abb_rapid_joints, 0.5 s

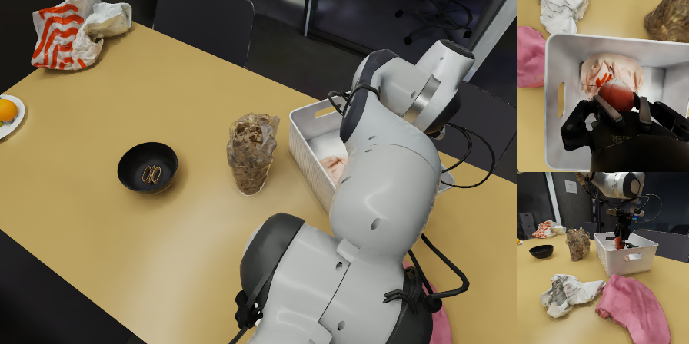R joints -11 39 6 -67 4 96 29, 689 -53 143, -19 16 -97, 59 80 2, 70. Camera 157 -4 849, 47 23 -85, 44 -90 0
MoveAbsJ [-10.9,38.8,5.6,-67.1,4.3,95.5,29.0], vmax, fine, tool0;
g_MoveTo 70.3;

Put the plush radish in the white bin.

MoveAbsJ [-10.6,40.0,5.1,-68.6,4.3,98.2,30.9], vmax, fine, tool0;
g_MoveTo 30.1;
